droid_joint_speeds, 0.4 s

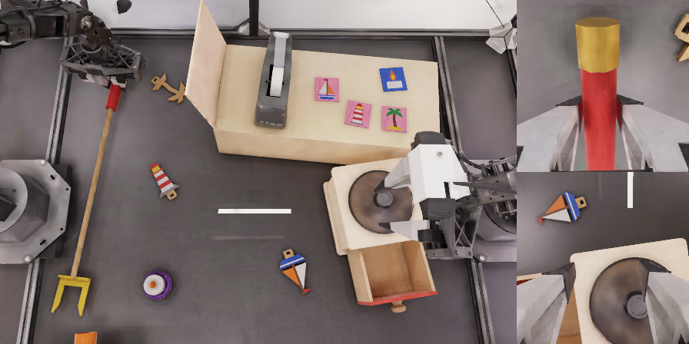R joints 16 -36 40 -12 54 20, -40 -191 252, 0 57 -82, 100 1 1, 44. L joints 58 7 34 0 50 -25, 270 295 42, -3 0 -100, -12 -99 0, 22. Camera -161 4 795, 30 -1 -95, 0 -100 1

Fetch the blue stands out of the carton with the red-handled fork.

[0.00, 0.00, 0.00, 0.00, 0.00, 0.00, 0.27, 0.30, -0.64, 0.20, 0.01, 0.42, -0.01, 1.00]
